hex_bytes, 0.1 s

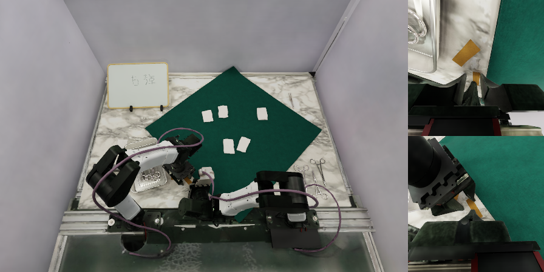R -51 930 292, -32 44 84, 93 32 18, 0. L -81 936 321, -7 100 5, 73 2 69, 38. Camera 950, 0 87 49, 100 0 0

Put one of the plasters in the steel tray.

7FE8047FE800800800FFF7FF809802812803800A3E
